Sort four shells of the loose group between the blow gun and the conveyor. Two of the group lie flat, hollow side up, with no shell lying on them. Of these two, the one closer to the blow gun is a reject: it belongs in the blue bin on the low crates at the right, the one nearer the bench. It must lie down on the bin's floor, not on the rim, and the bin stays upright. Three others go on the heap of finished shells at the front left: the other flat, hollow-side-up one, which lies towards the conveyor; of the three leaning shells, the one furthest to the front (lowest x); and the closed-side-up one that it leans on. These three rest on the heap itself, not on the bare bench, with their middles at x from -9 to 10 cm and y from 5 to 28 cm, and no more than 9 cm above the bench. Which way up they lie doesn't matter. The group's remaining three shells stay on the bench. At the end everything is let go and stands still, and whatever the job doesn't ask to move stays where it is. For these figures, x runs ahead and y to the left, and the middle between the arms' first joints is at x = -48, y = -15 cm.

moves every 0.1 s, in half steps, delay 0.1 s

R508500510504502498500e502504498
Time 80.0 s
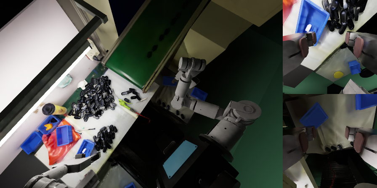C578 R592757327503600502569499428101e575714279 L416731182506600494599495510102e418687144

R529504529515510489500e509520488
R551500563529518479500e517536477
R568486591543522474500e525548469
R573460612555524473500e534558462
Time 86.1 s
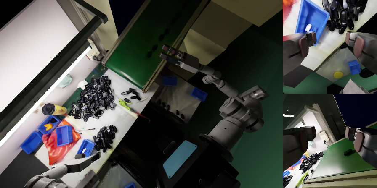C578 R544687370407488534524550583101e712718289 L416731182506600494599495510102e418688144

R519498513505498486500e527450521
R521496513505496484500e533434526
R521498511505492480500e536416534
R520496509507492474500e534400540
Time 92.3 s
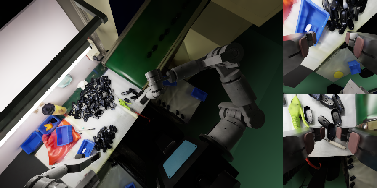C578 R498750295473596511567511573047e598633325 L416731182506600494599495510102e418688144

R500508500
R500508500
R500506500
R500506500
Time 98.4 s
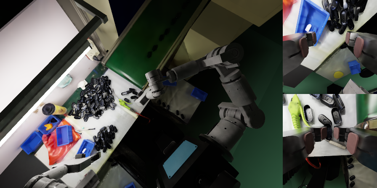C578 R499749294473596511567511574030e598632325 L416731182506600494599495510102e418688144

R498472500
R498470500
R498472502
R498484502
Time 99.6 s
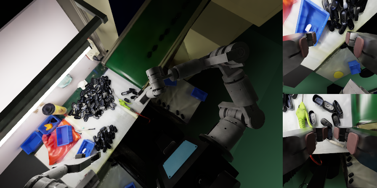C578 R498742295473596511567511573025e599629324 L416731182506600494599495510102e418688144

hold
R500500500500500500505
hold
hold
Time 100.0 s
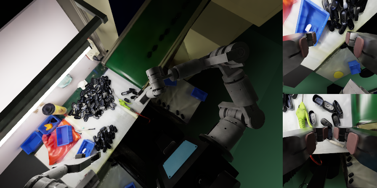C578 R498742295473596511567511573023e599629324 L416731182506600494599495510102e418688144

hold
hold
hold
hold
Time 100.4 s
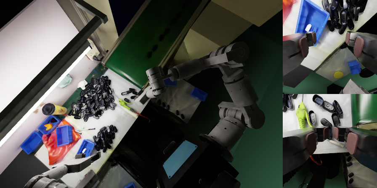C578 R498742295473596511567511573023e599629324 L416731182506600494599495510102e418688144

R500500500500500500505
hold
hold
hold
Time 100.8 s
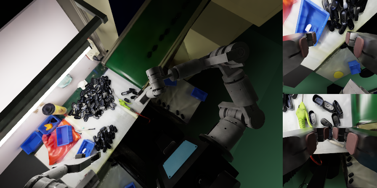C578 R498742295473596511567511573024e599629324 L416731182506600494599495510102e418688144

hold
hold
hold
R500500500500500500506
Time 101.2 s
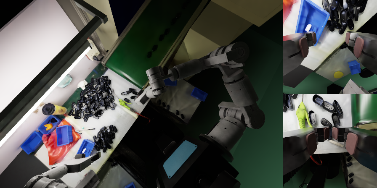C578 R498742295473596511567511573030e599629324 L416731182506600494599495510102e418688144

hold
hold
hold
hold
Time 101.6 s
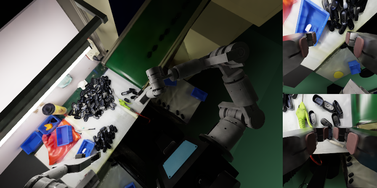C578 R498742295473596511567511573030e599629324 L416731182506600494599495510102e418688144

hold
hold
R500500500500500500505
hold
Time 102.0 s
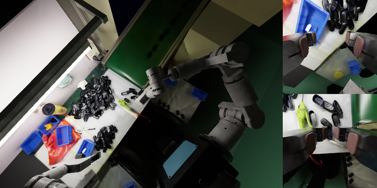C578 R498742295473596511567511573030e599629324 L416731182506600494599495510102e418688144

hold
hold
hold
hold
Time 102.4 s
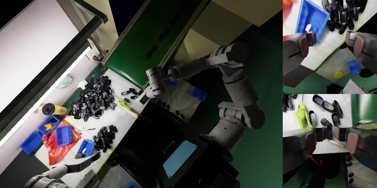C578 R498742295473596511567511573029e599629324 L416731182506600494599495510102e418688144

hold
R500500500500500500505
hold
hold
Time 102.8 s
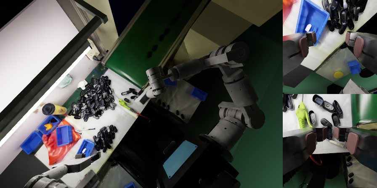C578 R498742295473596511567511573024e599629324 L416731182506600494599495510102e418688144

hold
hold
hold
hold
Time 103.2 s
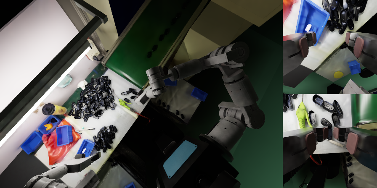C578 R498742295473596511567511573023e599629324 L416731182506600494599495510102e418688144

R500500500500500500505
hold
hold
hold
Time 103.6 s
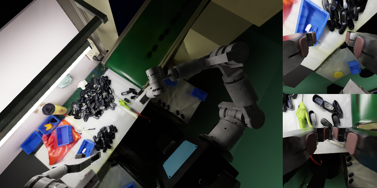C578 R498742295473596511567511573024e599629324 L416731182506600494599495510102e418688144

hold
hold
hold
R500500500500500500505
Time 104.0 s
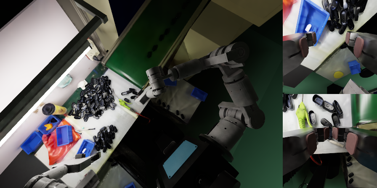C578 R498742295473596511567511573030e599629324 L416731182506600494599495510102e418688144

hold
hold
hold
hold
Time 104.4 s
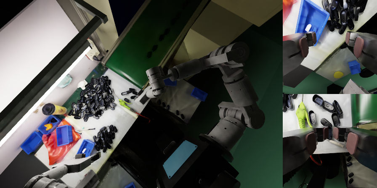C578 R498742295473596511567511573030e599629324 L416731182506600494599495510102e418688144

hold
hold
R500500500500500500505
hold
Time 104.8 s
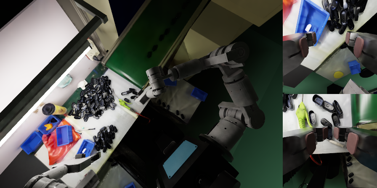C578 R498742295473596511567511573030e599629324 L416731182506600494599495510102e418688144

hold
hold
R500500498500500500505
hold
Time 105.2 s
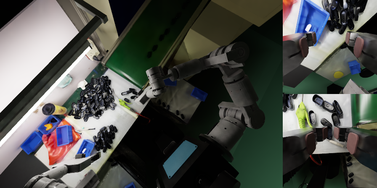C578 R498742295473596511567511573029e599629324 L416731182506600494599495510102e418688144

hold
hold
hold
hold
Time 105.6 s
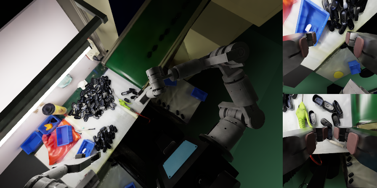C578 R498742295473596511567511573028e599629324 L416731182506600494599495510102e418688144

hold
R500500500500500500505
hold
hold
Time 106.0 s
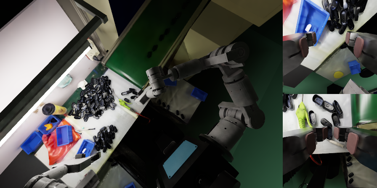C578 R498742295473596511567511573025e599629324 L416731182506600494599495510102e418688144

hold
R500500500500500500505
hold
hold
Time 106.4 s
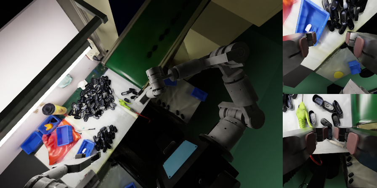C578 R498742295473596511567511573022e599629324 L416731182506600494599495510102e418688144

hold
hold
hold
hold
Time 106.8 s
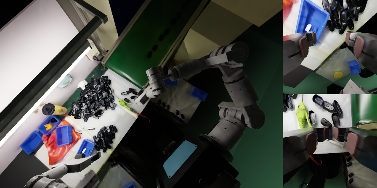C578 R498742295473596511567511573024e599629324 L416731182506600494599495510102e418688144

R500500500500500500505
hold
hold
hold
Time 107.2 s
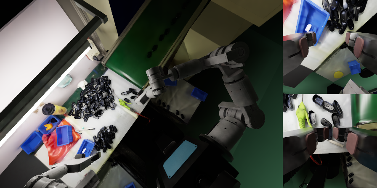C578 R498742295473596511567511573024e599629324 L416731182506600494599495510102e418688144

hold
hold
hold
hold
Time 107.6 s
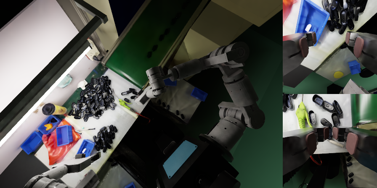C578 R498742295473596511567511573028e599629324 L416731182506600494599495510102e418688144

hold
hold
hold
R500500500500500500505
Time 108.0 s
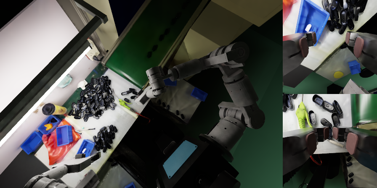C578 R498742295473596511567511573030e599629324 L416731182506600494599495510102e418688144

hold
hold
hold
hold
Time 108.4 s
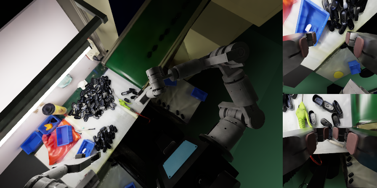C578 R498742295473596511567511573027e599629324 L416731182506600494599495510102e418688144

hold
hold
hold
hold
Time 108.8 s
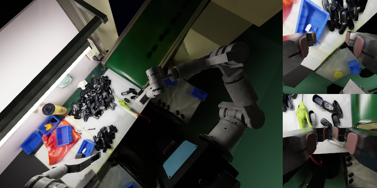C578 R498742295473596511567511573030e599629324 L416731182506600494599495510102e418688144

hold
hold
hold
hold
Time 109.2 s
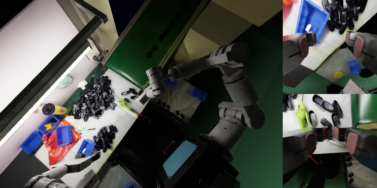C578 R498742295473596511567511573030e599629324 L416731182506600494599495510102e418688144

hold
hold
hold
hold
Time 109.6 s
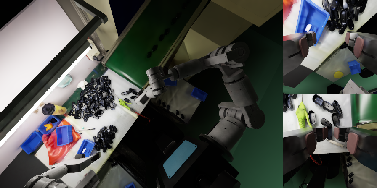C578 R498742295473596511567511573030e599629324 L416731182506600494599495510102e418688144

hold
hold
hold
hold
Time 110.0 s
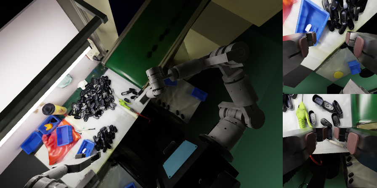C578 R498742295473596511567511573029e599629324 L416731182506600494599495510102e418688144

hold
hold
hold
hold
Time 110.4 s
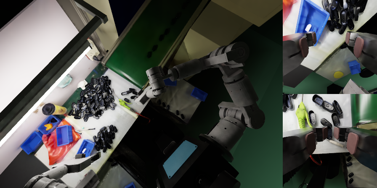C578 R498742295473596511567511573027e599629324 L416731182506600494599495510102e418688144

hold
R500500500500500500505
hold
hold
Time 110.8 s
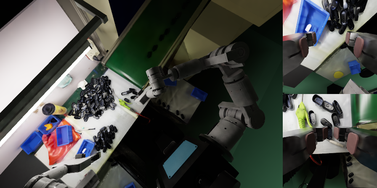C578 R498742295473596511567511573024e599629324 L416731182506600494599495510102e418688144

hold
hold
hold
hold
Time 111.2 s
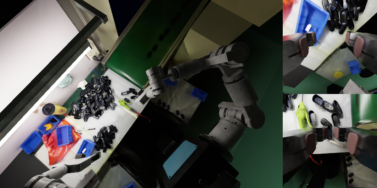C578 R498742295473596511567511573024e599629324 L416731182506600494599495510102e418688144

hold
hold
hold
hold
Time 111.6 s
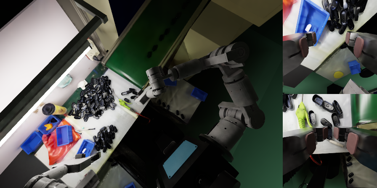C578 R498742295473596511567511573026e599629324 L416731182506600494599495510102e418688144

R496500498500500500540
R494502494500500500540
R494502494500500500540
R494502494500500500536
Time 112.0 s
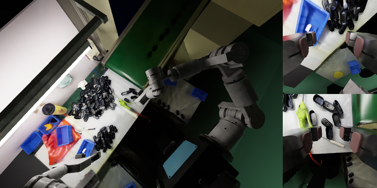C578 R498742294473596511567511574082e598629324 L416731182506600494599495510102e418688144

R494502494500500500518
R496502494
R496500496
R496500498
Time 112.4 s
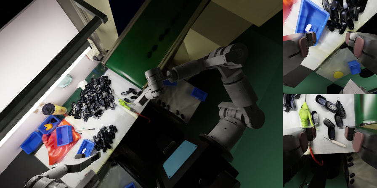C578 R496742293472595511567511574101e597629323 L416731182506600494599495510102e418688144

R498502498
R498502496
R496502496
R496502496
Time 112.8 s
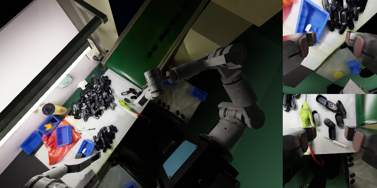C578 R496742292472595511567511574101e596630322 L416731182506600494599495510102e418688144

R498502496
R498500498
R496500498
R496502496
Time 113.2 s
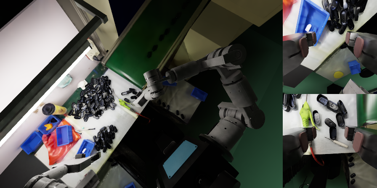C578 R495742292472595511567511574101e595630322 L416731182506600494599495510102e418688144

R496502496
R498500496
hold
hold
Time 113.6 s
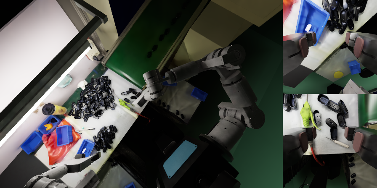C578 R495743291472596511567511574101e594630321 L416731182506600494599495510102e418688144

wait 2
R502510502502504498460
R504518504504504494460
R504520504504504494492
R504516502504504496489
R504514502502502496500
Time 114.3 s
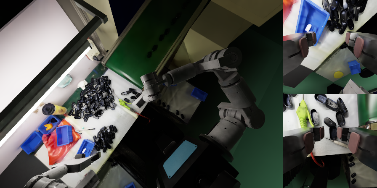C578 R495746291476596514570507572046e591630318 L416731182506600494599495510102e418688144

R502514502502502494500
R504514504502504496500
R502512500502502496500
R502510502
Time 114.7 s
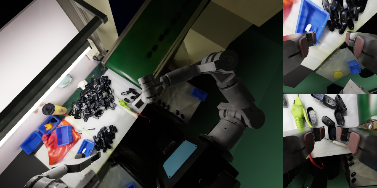C578 R496748292479596516571504570046e588631316 L416731182506600494599495510102e418688144

R502508500502502498505
R502508500
R500508500
R500508500
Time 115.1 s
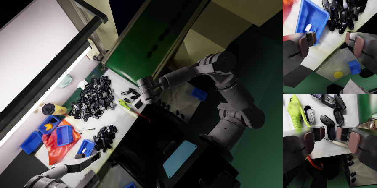C578 R496750292480596517572502570047e587632315 L416731182506600494599495510102e418688144

R500506500
R500506500
R500506500
R502506500
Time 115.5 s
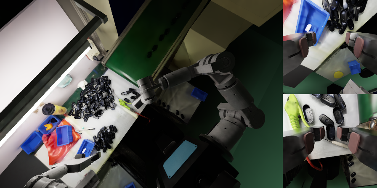C578 R496751293480596518572502569046e587633316 L416731182506600494599495510102e418688144

R500506500
hold
R500504500
hold
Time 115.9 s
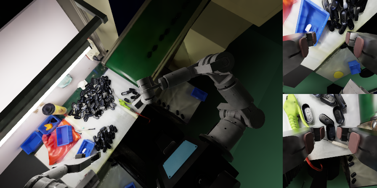C578 R496752293480596518572502569046e586633316 L416731182506600494599495510102e418688144

R502504500
R500506500
R500506500
R500506500
